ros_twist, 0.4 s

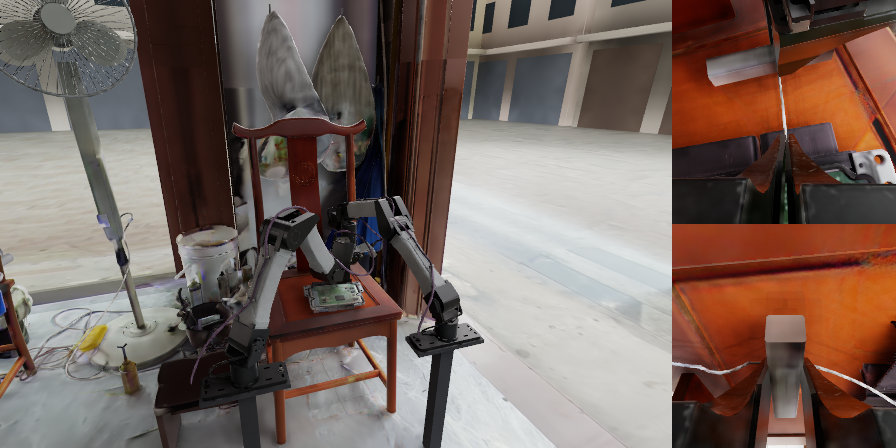R 464 -112 448, -1 0 -100, -100 8 1, 20. L 378 -82 475, 90 -28 -33, -31 -95 -1, 1. Camera -738 280 1094, 90 -28 -34, -30 -95 0

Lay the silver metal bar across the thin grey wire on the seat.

right_twist: {linear: {x: -0.001, y: -0.003, z: -0.025}, angular: {x: 0.00, y: 0.00, z: 0.00}}
right_gripper: {position: 0.009}
left_twist: {linear: {x: 0.000, y: 0.000, z: 0.000}, angular: {x: 0.00, y: 0.00, z: 0.00}}
left_gripper: {position: 0.000}
